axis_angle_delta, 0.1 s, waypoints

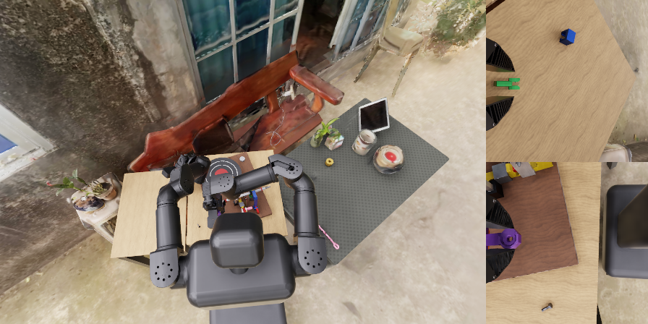R 290 92 137, 1 -6 -100, -3 100 -6, 22. L 432 347 68, -47 53 -71, 76 66 -1, 29. Camera -93 -20 1300, 49 -3 -87, -9 -100 -2

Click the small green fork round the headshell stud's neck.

right position: 0.0 -0.1 0.0; rotation: 0.19 -0.85 0.49 5.2; gripper: 1.5
left position: 0.0 0.0 0.0; rotation: 0.13 -0.64 0.76 0.3; gripper: 2.8
